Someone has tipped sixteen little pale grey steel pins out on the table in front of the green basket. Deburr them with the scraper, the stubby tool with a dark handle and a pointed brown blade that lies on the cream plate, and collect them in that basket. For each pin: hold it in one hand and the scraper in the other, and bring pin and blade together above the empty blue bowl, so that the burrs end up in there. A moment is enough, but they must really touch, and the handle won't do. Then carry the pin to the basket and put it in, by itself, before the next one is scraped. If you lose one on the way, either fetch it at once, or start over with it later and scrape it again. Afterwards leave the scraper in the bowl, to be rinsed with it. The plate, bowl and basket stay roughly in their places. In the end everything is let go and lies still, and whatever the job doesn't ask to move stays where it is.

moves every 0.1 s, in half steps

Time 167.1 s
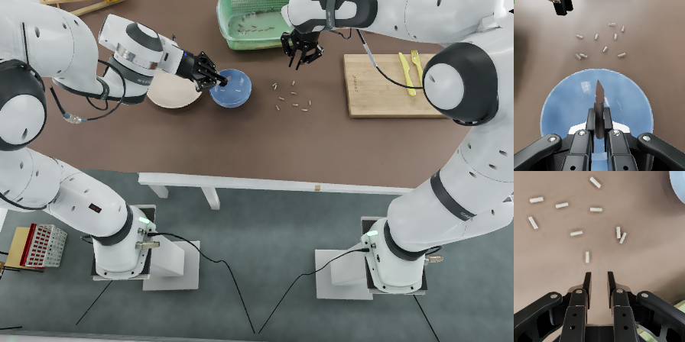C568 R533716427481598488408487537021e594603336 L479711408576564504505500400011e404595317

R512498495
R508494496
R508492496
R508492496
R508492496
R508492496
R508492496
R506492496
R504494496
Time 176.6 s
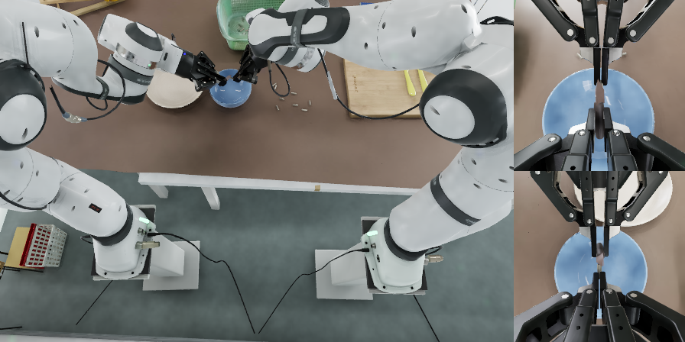C568 R487708408443582498496500600004e587601328 L479711408576564504505500400011e404595317

R492494498 L504500498
R492494498 L504500498
R492494498 L504502498
R492494498 L504502496
R510496509500502498497 L504502496
R529498523502504496497 L504502496
R548498546504506494497 L504502496
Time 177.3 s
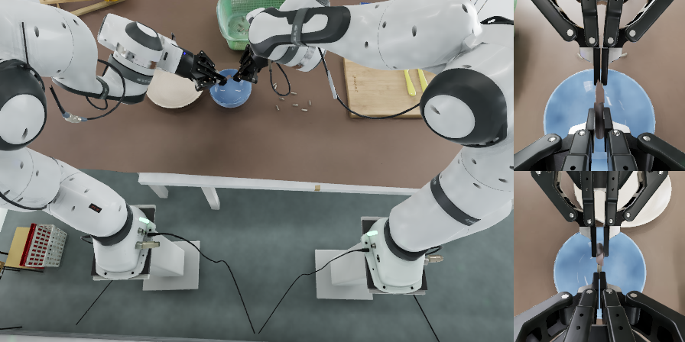C568 R488708409443582498496499600004e588601328 L479710409576564504505500400011e404595317

R566496569506506492497 L504502496
R564498567505506490497 L502504496
R568504571505504488497 L498504500
R566510569503502488497 L492504502
R568510577501502486497 L492504504
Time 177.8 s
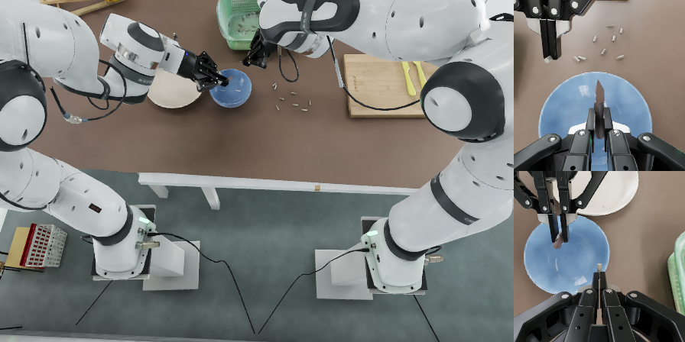C568 R494705421444583504500495600004e589601330 L480710408577564503504500400011e404595317

R557514559499502488497 L492504504
R559512563499502488497 L492504504
R562512567499502488497 L492504504
R566510577501504486497 L492504504
R557512559499504488497 L492504504
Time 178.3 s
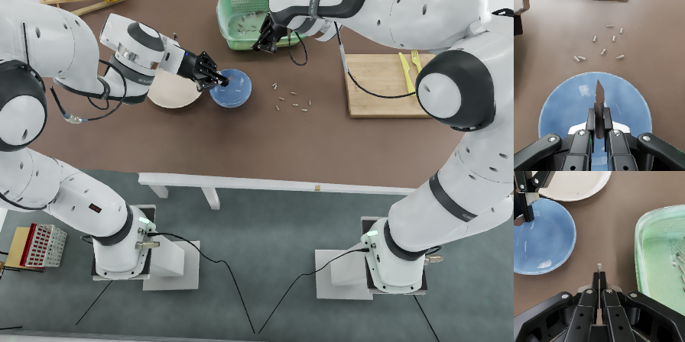C568 R503704435446584507501492600004e590604335 L480710408577564503504500400011e404595317

R559512561499504486497 L492504504
R561512565499504486497 L492504504
R568510575499504486497 L492504502
R559510559497504488497 L494504502
R561512563497504486497
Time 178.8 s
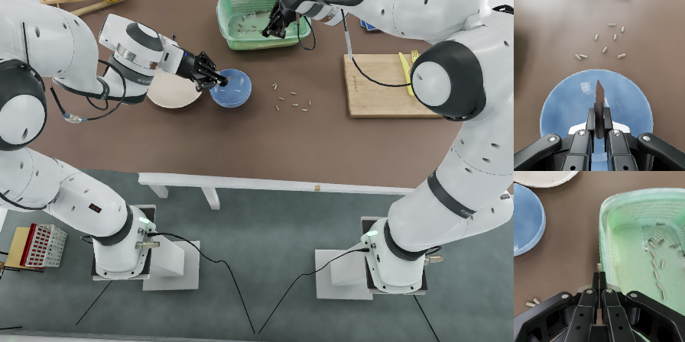C568 R510702448448585510502490599004e591606341 L479711408576564503505499400011e404595317

R562512567499504486497
R566510577499506486497
R557512559499506486497
R559514563497506486497
R562514567499506486497
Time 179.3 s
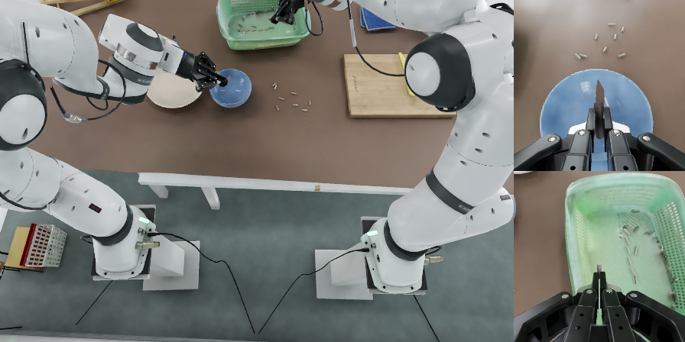C568 R516701460450586513504488599004e591610346 L479711408576564503505499400011e404595317

R568510577499506484497
R559512559499504486497
R553526563497506486497
R548542570499506486497
R548552578499506484497
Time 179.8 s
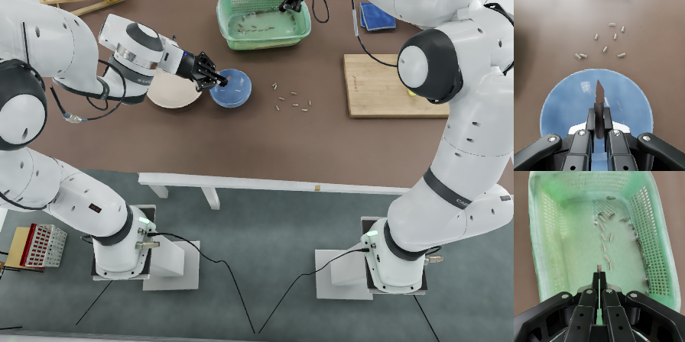C568 R522701471452586515505486599004e592615352 L479711408576564503505499400011e404595317

R532574570499506484497
R515590559499506484497
R502598546501506484497
R502580532501506484497
R499570526503508484497
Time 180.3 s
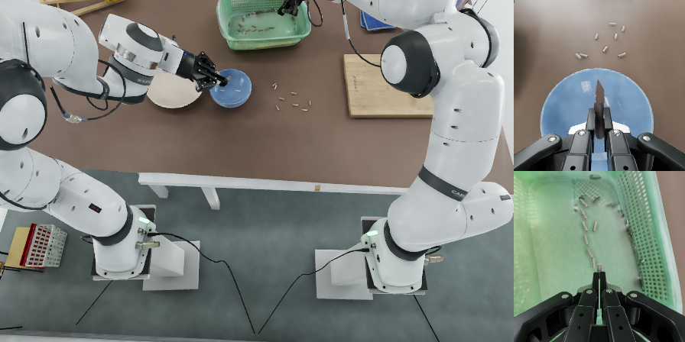C568 R522715481455588516507485599004e589627362 L479711408576564503505499400011e404595317

R501556522503508484497
R505550518505508484497
R509546516505506486497
R513542513503506486497
R517532511503504486497
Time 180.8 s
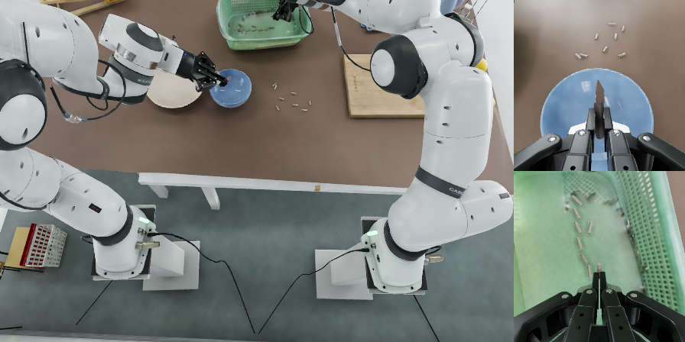C568 R519722484457588519508483598004e586631364 L479711408576564503505499400011e404595317

R519528511503506486497
R518528509503506486497
R516530509503506484497
R514532509505506484497
R514532509505506484497
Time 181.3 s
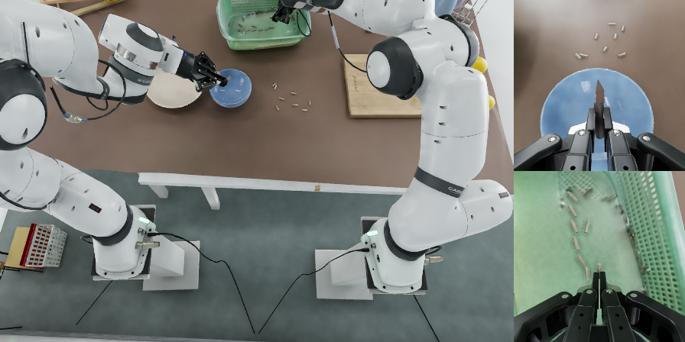C568 R518725485458589520509482598004e585633365 L479711408576565503505500400011e404595317

R516528507503506486517
R518522505503504486517
R522518507503504486517
R524514507501504488506
R524514505501504488500
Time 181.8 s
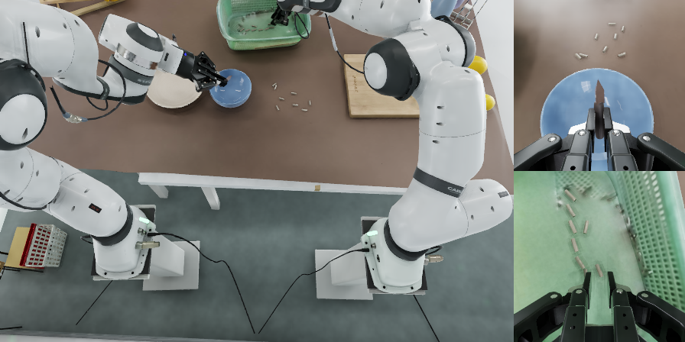C568 R517726485459589521510481598021e584634365 L479711408576565503505500400011e404595317

R522514505501504488500
R522514503501504488500
R522514503501504488500
R522514503501504488500
R522514503501504488500
R522514503501504488500
R518514501501502490500
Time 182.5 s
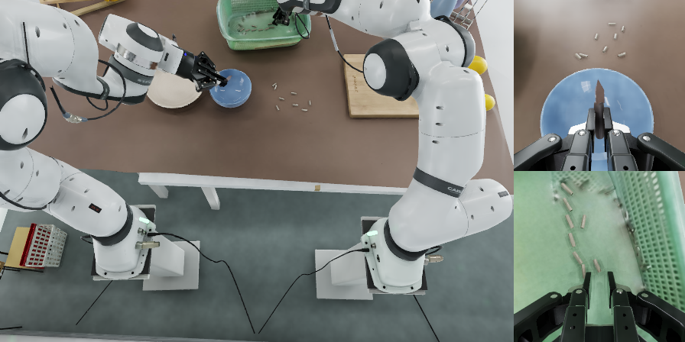C568 R519727485461590522510481598021e584634365 L479711408576565503505500400011e404595317

R510510499502502492500
R506506498
R504502498
R506502498
R506502498
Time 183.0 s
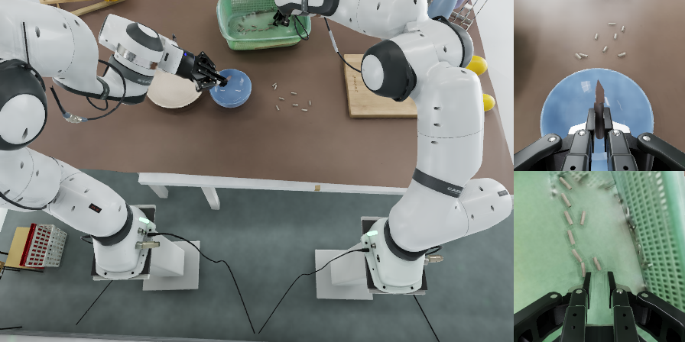C568 R519728486464590523511480597021e583634365 L479711408576564503505500400011e404595317

R506502498
R506502498
R506502498
R506500498
R504500498
R502500496
R502500496
R502500496
R502500496
R502500496
R515466487492500500500
R529432478486500501500
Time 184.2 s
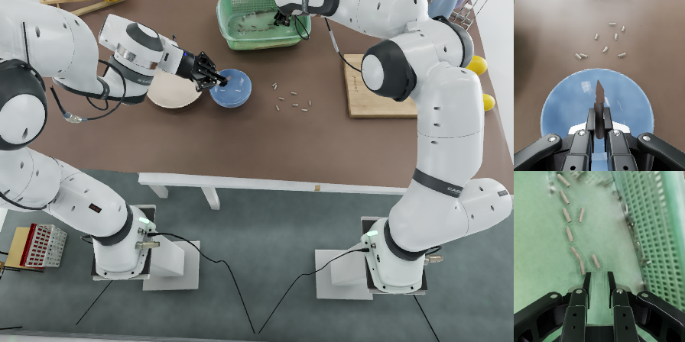C568 R520727486465591522511480597021e583633364 L479711408576564504505500400011e404595317

R544390466480498501500
R556358457476498503500
R556358429476498503500
R551372403476500505500
R532416382476500505500
